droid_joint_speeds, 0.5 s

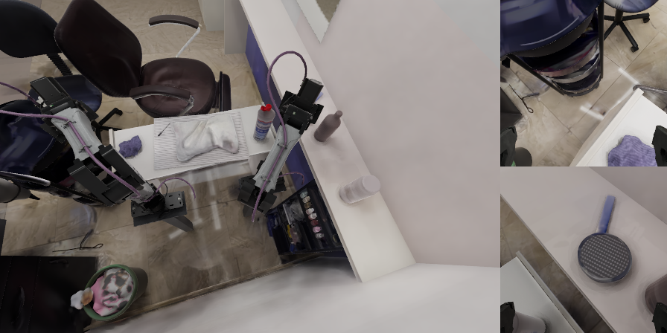R joints -42 43 62 -55 0 -2, 176 -386 326, 61 -54 -58, -65 -76 3, 90. L joints 28 77 67 -42 -14 -9, 297 435 242, 43 50 -76, 69 -72 -9, 90. Camera -249 3 899, 35 -21 -91, -26 -96 12

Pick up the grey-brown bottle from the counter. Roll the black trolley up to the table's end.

[-0.48, -0.52, -0.68, 0.55, -0.02, -0.01, 0.00, 0.11, 0.37, 0.03, 0.38, -0.34, -0.37, 0.00]
